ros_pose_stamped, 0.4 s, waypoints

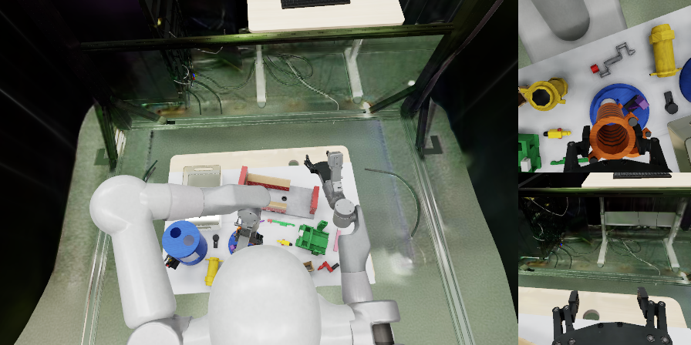R 565 -222 224, 95 13 -27, 14 -99 1, 70. L 274 47 168, -21 9 -97, 30 95 2, 53. Camera 30 4 1229, 43 -1 -90, -6 -100 -2
right_pose: {position: {x: 0.5650, y: -0.2222, z: 0.2242}, orientation: {x: -0.795, y: -0.059, z: -0.603, w: 0.038}}
right_gripper: {position: 0.0704}
left_pose: {position: {x: 0.2743, y: 0.0474, z: 0.1678}, orientation: {x: -0.148, y: -0.982, z: -0.029, w: 0.113}}
left_gripper: {position: 0.0527}

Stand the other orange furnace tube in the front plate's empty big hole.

left_pose: {position: {x: 0.2869, y: 0.0473, z: 0.1110}, orientation: {x: -0.193, y: -0.972, z: -0.026, w: 0.129}}
left_gripper: {position: 0.0115}
